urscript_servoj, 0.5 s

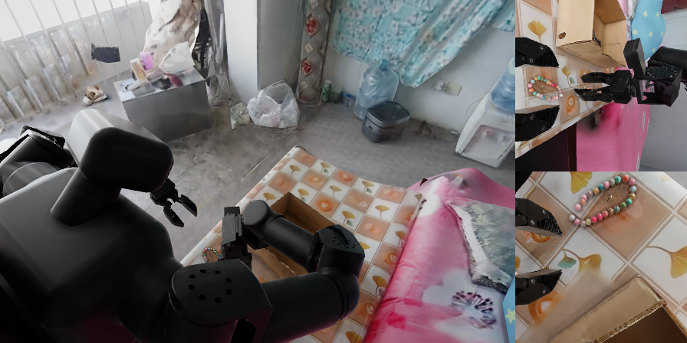R joints -67 -26 99 -100 -128 47 -63, 275 -28 38, 3 2 -100, 67 -74 0, 21. L joints -26 69 -67 -84 44 -36 -59, 291 189 137, -6 -94 -34, -100 6 0, 20. Camera -53 -360 963, 57 43 -70, 60 -80 0
servoj([-1.1637, -0.4526, 1.7338, -1.7455, -2.2352, 0.8271, -1.1029]) # right
rq_move(191) # right
servoj([-0.4500, 1.1972, -1.1711, -1.4707, 0.7636, -0.6201, -1.0362]) # left
rq_move(193) # left

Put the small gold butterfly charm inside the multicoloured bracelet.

servoj([-1.1067, -0.5503, 1.6967, -1.7574, -2.2083, 0.8591, -1.0991]) # right
rq_move(187) # right
rq_move(197) # left
